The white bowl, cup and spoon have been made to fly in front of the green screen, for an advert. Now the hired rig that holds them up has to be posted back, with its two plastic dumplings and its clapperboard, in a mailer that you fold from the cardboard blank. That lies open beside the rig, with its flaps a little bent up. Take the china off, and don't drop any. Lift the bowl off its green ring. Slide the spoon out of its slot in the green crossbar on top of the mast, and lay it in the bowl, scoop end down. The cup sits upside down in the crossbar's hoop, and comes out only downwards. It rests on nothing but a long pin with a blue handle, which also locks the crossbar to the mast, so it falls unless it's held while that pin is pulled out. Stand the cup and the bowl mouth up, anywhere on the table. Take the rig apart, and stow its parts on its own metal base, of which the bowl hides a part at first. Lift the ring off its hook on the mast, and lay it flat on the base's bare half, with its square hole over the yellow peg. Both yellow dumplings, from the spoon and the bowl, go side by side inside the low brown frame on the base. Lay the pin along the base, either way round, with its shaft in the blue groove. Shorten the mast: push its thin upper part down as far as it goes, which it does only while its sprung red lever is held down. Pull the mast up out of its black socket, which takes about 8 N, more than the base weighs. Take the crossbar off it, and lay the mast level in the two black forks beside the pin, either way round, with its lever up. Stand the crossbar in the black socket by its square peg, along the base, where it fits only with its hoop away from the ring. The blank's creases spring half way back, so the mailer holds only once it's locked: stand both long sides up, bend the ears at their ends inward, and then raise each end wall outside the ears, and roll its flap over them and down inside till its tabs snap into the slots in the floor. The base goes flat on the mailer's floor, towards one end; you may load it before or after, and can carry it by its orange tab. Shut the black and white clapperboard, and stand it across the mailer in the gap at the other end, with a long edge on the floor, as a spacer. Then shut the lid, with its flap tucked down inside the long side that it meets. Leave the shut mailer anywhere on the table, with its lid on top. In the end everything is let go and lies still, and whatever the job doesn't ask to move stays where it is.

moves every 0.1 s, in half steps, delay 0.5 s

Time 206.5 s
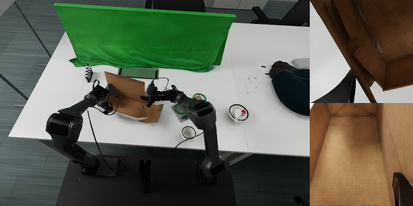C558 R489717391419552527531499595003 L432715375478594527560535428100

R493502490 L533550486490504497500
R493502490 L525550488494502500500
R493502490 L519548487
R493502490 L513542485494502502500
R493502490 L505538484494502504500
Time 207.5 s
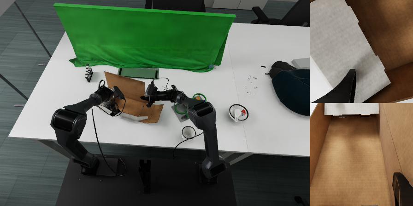C558 R489717391419552527531499595003 L442721374486596523562526426100

R493502490 L497528484492500503500
R493500490 L499524484490500503500
R493500490 L499524482490500503500
R493502490 L497522482490500503500
R493502490 L497518484492500503500
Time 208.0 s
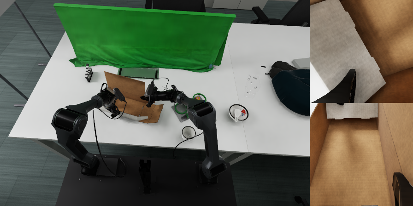C558 R489717391419552527531499595003 L441724374484595527561531427100

R493502490 L497512488494500502500
R493502490 L500506494
R493502490
R493500490
R493500490
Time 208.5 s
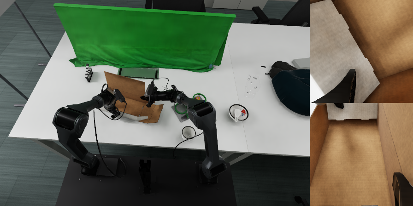C558 R489717391419552527531499595003 L441726373483595525560530426100

R493502490
R493502490 L496498502494512502500
R493502490 L492500503488524503500
R493502490 L488500507484536505500
R493500490 L489498511484540505500
R493500490 L489496515486540505500
R493502490 L489494519486540507500
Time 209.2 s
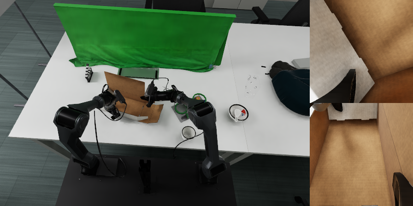C558 R489717391419552527531499595003 L441727372483596523559529425100

R493502490 L488494523489540509500
R493500490 L488494525491540509500
R493502490 L488494527491542511500
R493502490 L488494529493542511500
R493502490 L486496529493540513500
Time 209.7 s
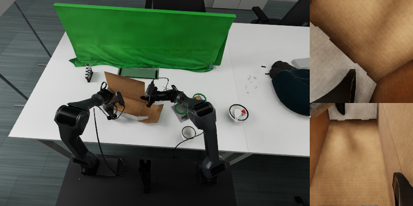C558 R489717391419552527531499595003 L439728372483597515536520409100

R493502490 L484496527493538513500
R493502490 L478498528493530511500
R493502490 L474500526491522509500
R493502490 L479498521494512504500
R493500490 L487494517500506502500
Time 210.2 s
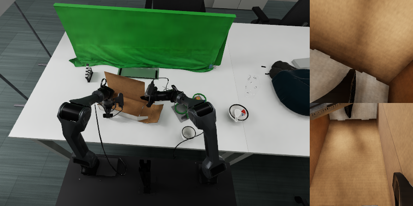C558 R489717391419552527531499595003 L437729375481598511508512401100

R493500490 L479492517
R493502490 L465492520
R493502492 L453492523
R498500494 L448490526506498500500
R502500496 L440490528506494502500
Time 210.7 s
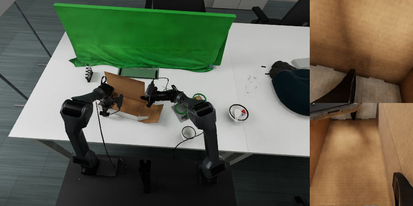C558 R489717391419552527531499595003 L434731377478597507494505400100

R504500498 L432490531506490502500
R506500498 L424490533508488501500
R510502499 L418490534510486503500
R516502501 L426490529510484503500
R520500505504496498498 L432490527510480505500
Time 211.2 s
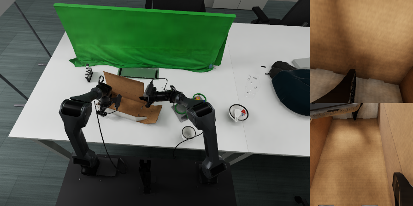C558 R487717390419552527531501595003 L431731378479598506488504401100

R524502506504496498498 L438490524510476505500
R525500508504496498498 L438490524510476505500
R525500508504496498498 L437490522510476505500
R524502506504496498498 L439490522510476505500
R526502506504496498498 L461490515510476503500
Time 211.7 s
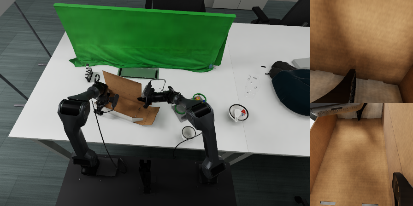C558 R484717388418551526531503595003 L427731379480598506483502402100

R526502506504496498498 L482490507510476503500
R526502506504496496498 L496490500510476503500
R527502508504496496498 L506488498510480503500
R525502508504496498498 L512488497508486503500
R525502510 L508486501508492503500
R523502510 L512486503506496502500
R521502511 L516486503506500502500
R519500511 L516486501506500500500
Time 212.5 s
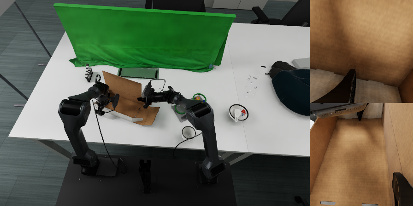C558 R484717388418551525530503595003 L429731378479598506491504401100

R517500511 L516486501506500500500
R517502513 L516486501
R515500513 L520486501
R515500513500506498499 L520486499
R515500513500506498499 L514488501
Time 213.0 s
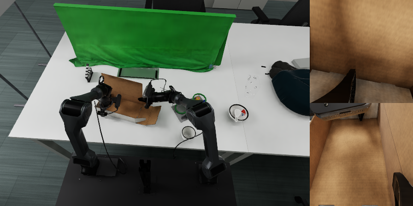C558 R485717388417551523527501596003 L431731377477597506494505400100

R515500513 L506486504
R515500513 L502486506
R515500513 L502486506
R515500511 L502486506
R515500511 L502486506
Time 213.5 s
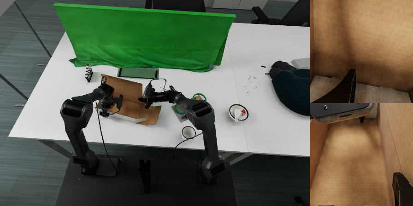C558 R485717388417551523527501596003 L434731376477597506495505400100

R515500513 L502488504
R515500511 L500492504
R515500513
R515500513
R515500511
R515500513 L501480490502496500500
R515500513 L502462478504490498500
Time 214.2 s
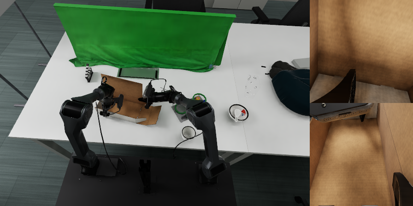C558 R485717388417551523527501596003 L435729377478597508494507400100

R515500511 L502436470514486493500
R515500513 L501420464521484489500
R515500513 L501412464527482484500
R515500513 L503410464527482482500
R515500513 L504442476517486487500
R515500513 L503474486507492491500
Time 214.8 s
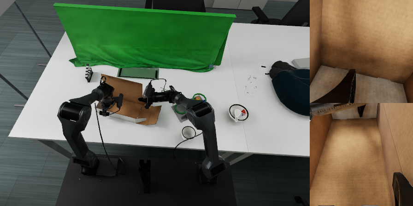C558 R485717388417551523527501596003 L434723374477597511497510401100

R515500511 L500500500501482488500
R515500513 L495508508501470482500
R515500513 L493508515502458478500
R515500513 L494508523504454476500
R515500513 L494508528504454476460
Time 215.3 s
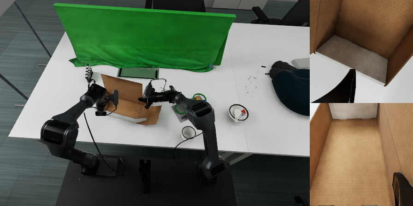C558 R485717388417551523527501596003 L434707369483595525507526404100

R515500513 L494508532506456474460
R515500513 L494508532506456474460
R515500513 L494508534506454474478
R515500513 L494506534506454476491
R515500513 L494506534506454476500
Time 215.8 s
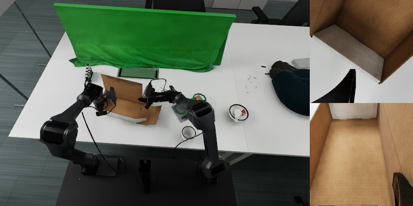C558 R485717388417551523527501596003 L432708370488597522533524409085

R515500513 L494506534506454476500
R515500513 L492506535506454476500
R515500513 L492506535506454476500
R515500513 L493506537508454475500
R515500513 L492506535508456475500
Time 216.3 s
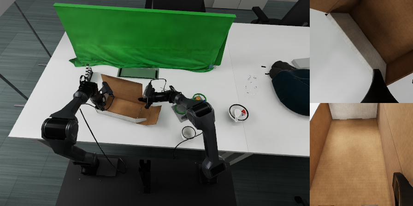C558 R485717388417551523527501596003 L430709373496598521562519424044

R515500513 L492506535508460477500
R515500513 L494504530507466481500
R515500513 L494504530507468483500
R515500513 L492502531507466481500
R515500513 L492502531507468483500
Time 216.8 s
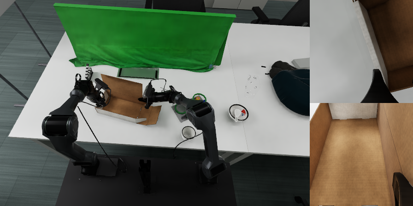C558 R485717388417551523527501596003 L428711377503597523584511446044

R515500513 L494502526505478488500
R515500513 L498502522504488494500
R515500513 L499500518504494496500
R515500513 L499500518504494496500
R515500513 L499500516504496498500
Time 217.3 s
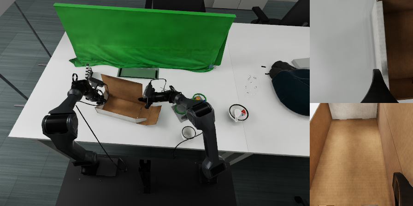C558 R485717388417551523527501596003 L427711380507596526594502466044

R515500513 L499502516504496498500
R515500513 L499502512
R515500513 L499500508
R515500513 L498498506
R515500513 L500498502
